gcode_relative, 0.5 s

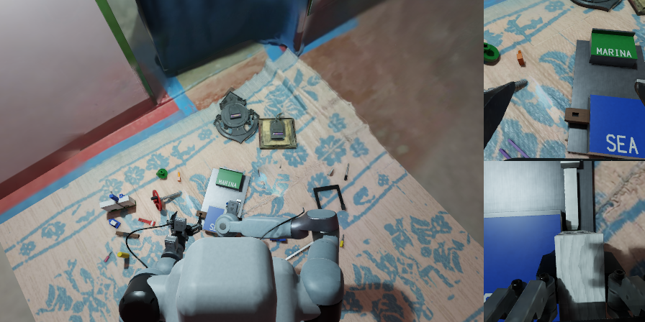R 304 20 73, 26 -5 -97, -22 -97 -1, 25. L 300 205 237, 81 -12 -57, -13 -99 3, 101. Camera 48 -24 1555, 35 0 -94, 0 -100 0

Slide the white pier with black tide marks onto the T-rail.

T1 G91 G1 X11.5 Y-2.9 Z0.0 A0.0 B0.3 C0.2 S21.2
